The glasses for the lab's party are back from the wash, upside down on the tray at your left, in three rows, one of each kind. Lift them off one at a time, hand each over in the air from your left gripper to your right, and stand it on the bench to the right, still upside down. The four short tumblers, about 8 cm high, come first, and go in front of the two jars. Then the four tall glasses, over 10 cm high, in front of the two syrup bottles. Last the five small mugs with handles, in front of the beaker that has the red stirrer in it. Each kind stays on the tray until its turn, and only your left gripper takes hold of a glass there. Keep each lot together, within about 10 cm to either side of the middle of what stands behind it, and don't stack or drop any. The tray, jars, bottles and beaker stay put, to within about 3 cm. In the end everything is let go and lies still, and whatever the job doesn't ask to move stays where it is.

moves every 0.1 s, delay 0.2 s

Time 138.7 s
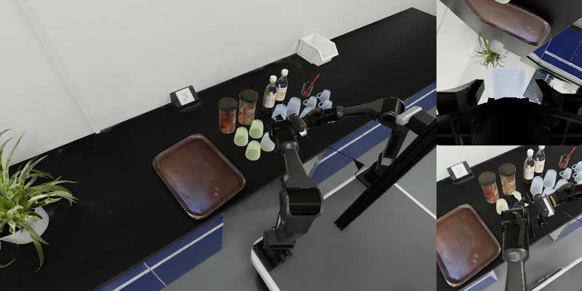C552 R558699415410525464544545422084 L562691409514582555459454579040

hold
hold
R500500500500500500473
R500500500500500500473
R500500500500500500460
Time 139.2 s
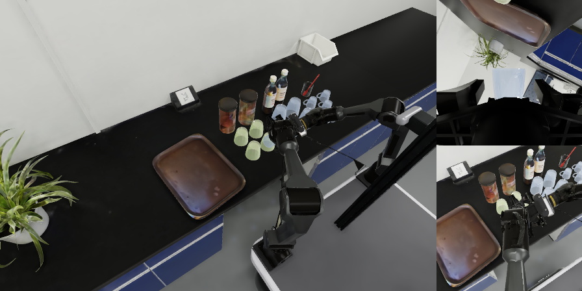C552 R558699415410526464544545422072 L562691409514582555460454579040

R500500500500500500460
R500500500500500500460
R500500500500500500460
R500500500500500500460
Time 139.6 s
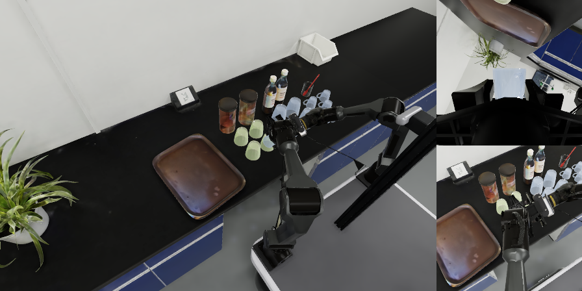C552 R558699415410526465544545422048 L562691409514582555460454579040

hold
L500499500500500500528
L500499500500500500528
R504500504499501500490 L500497499500500500524
R508498507499502500490 L500496498501500500505
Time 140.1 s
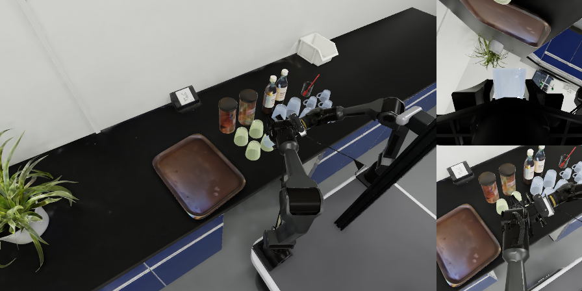C552 R558700415410526465544545422048 L562691409514582555460454579063

R520497522498507500490 L498492496502499500500
R532497535498511499490 L495488494503498500500
R547495550497517499490 L486487493503495500500
R557494559497520500490 L478489492503493500500
